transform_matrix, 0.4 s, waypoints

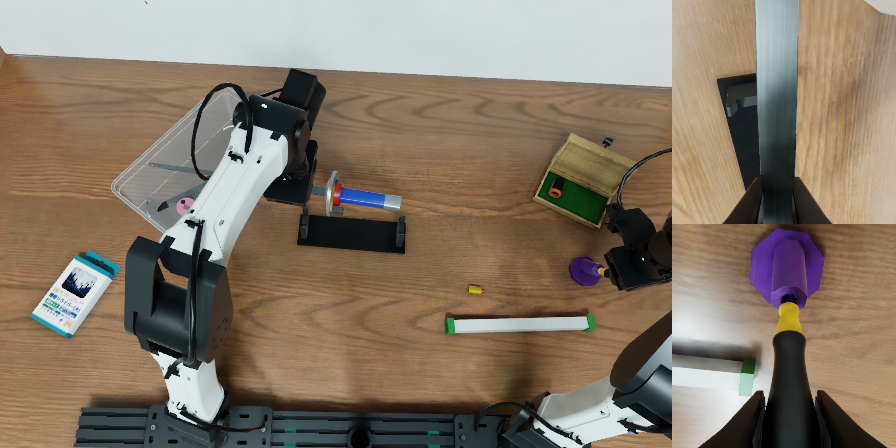R 261 -432 114, 3 -7 -100, 24 -97 7, 24. L 379 124 176, 18 -6 -98, 97 -15 19, 14. Camera -23 57 933, 41 0 -91, 4 -100 2
right matrix: 0.971 0.236 0.033 0.261 0.238 -0.969 -0.067 -0.432 0.016 0.073 -0.997 0.114; gripper: 0.024
left matrix: 0.157 0.971 0.179 0.379 0.987 -0.148 -0.064 0.124 -0.035 0.186 -0.982 0.176; gripper: 0.014

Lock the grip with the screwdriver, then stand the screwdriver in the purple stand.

right matrix: 0.971 0.234 0.049 0.266 0.237 -0.968 -0.077 -0.433 0.030 0.086 -0.996 0.128; gripper: 0.050
left matrix: 0.489 0.853 0.184 0.379 0.871 -0.487 -0.057 0.124 0.041 0.188 -0.981 0.176; gripper: 0.000
